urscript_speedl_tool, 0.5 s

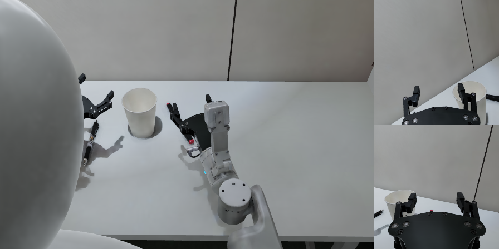R 15 666 667, -30 -7 95, 95 -5 29, 71. L -208 646 702, 50 -12 86, 86 22 -46, 71. Camera 826, 0 74 68, 100 0 0

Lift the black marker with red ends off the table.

speedl(in_tool([-0.061, -0.007, 0.055, 0.09, -0.59, 0.00]), a=5) # right
rq_move(31) # right
speedl(in_tool([-0.001, 0.081, -0.024, -0.21, -0.21, -0.31]), a=5) # left
rq_move(30) # left
